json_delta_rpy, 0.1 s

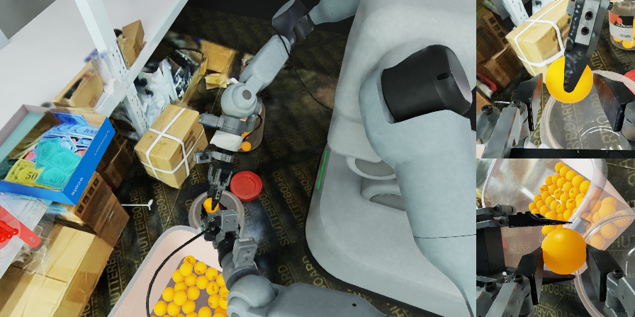R 316 266 293, 0 79 -61, 57 -50 -65, 37. L 315 271 292, 61 -71 -35, -79 -54 -29, 47. Camera 129 578 1023, 19 -54 -82, -94 -33 0

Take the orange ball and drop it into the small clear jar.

{"right": {"position": {"x": 0.5, "y": -1.9, "z": -5.4}, "rotation": {"roll": -0.6, "pitch": -0.9, "yaw": 0.7}, "grip": 0.33}, "left": {"position": {"x": -0.1, "y": 9.7, "z": -0.4}, "rotation": {"roll": 0.4, "pitch": 0.6, "yaw": 0.1}}}
